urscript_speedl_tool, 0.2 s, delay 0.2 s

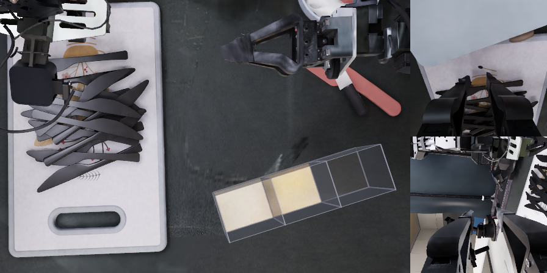R 37 472 121, -100 8 1, 8 99 15, 27. L -180 662 200, 1 100 1, 100 -1 -4, 20. Camera 709, 2 100 7, 100 -2 0

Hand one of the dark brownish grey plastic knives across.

speedl(in_tool([0.025, 0.005, -0.009, 0.14, 0.13, 0.21]), a=5) # right
rq_move(151) # right
speedl(in_tool([0.000, 0.001, -0.001, 0.00, 0.00, 0.00]), a=5) # left
rq_move(176) # left
